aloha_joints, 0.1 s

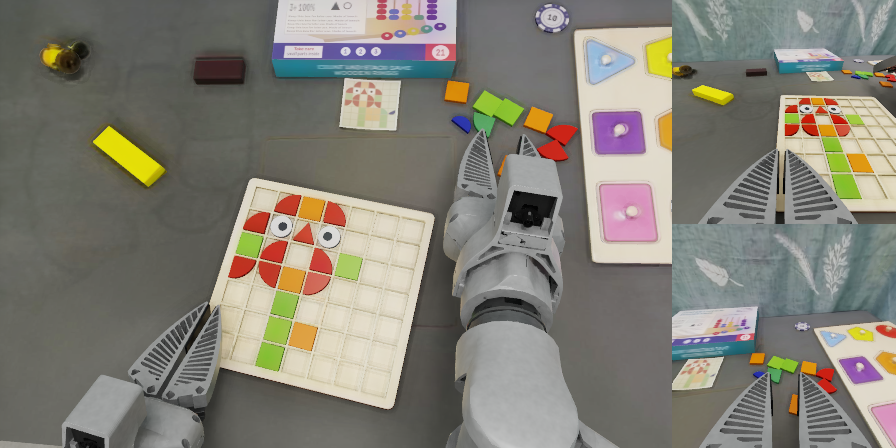R joints -89 2 -26 -116 20 -49 -43, 599 -69 46, 85 -7 -53, -10 -99 -2, 34. L joints 139 35 -9 -145 -36 31 17, 394 235 19, 81 -13 -58, -16 -99 0, 6. Camera 338 35 623, 27 11 -96, 9 -99 -9
[2.423, 0.606, -0.152, -2.525, -0.632, 0.543, 0.289, 0.05, -1.555, 0.041, -0.447, -2.032, 0.341, -0.847, -0.756, 0.29]

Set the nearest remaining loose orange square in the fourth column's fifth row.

[2.423, 0.606, -0.152, -2.525, -0.632, 0.543, 0.289, 0.02, -1.562, 0.066, -0.447, -2.027, 0.380, -0.858, -0.852, 0.30]
